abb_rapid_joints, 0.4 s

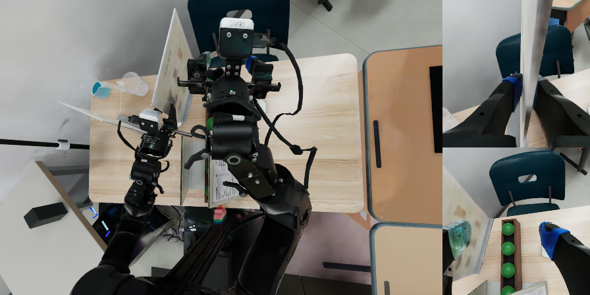R joints 82 22 -30 74 41 -34 -83, 486 -132 481, 82 14 -56, -3 -96 -28, 65. L joints -37 -11 30 100 -6 12 53, 455 47 357, 95 -19 -24, -24 -95 -21, 3. Camera 298 -203 850, 5 22 -97, 0 -97 -22
T_ROB_R: MoveAbsJ [81.9,22.0,-29.8,74.2,41.1,-34.1,-83.5], vmax, fine, tool0;
T_ROB_R: g_MoveTo 65.2;
T_ROB_L: MoveAbsJ [-37.2,-10.9,29.8,99.7,-6.2,11.9,53.4], vmax, fine, tool0;
T_ROB_L: g_MoveTo 3.1;

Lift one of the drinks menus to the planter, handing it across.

T_ROB_R: MoveAbsJ [93.7,15.7,-33.8,57.2,39.4,-35.6,-84.0], vmax, fine, tool0;
T_ROB_R: g_MoveTo 66.2;
T_ROB_L: MoveAbsJ [-41.6,-1.8,37.2,94.6,3.0,17.4,55.4], vmax, fine, tool0;
T_ROB_L: g_MoveTo 0.0;
